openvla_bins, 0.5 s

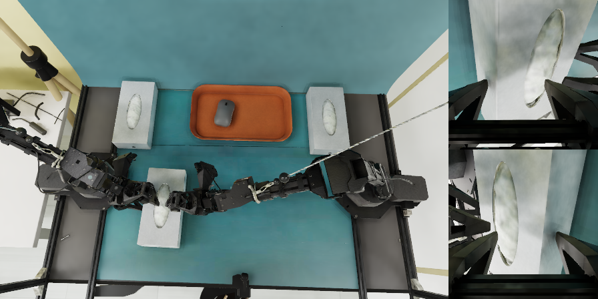R -154 181 935, -72 19 67, 70 26 67, 65. L -244 177 934, 53 47 71, 85 -27 -46, 65. Camera 1021, 0 -33 -95

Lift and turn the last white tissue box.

130 133 138 128 130 125 254 125 131 136 129 125 128 254
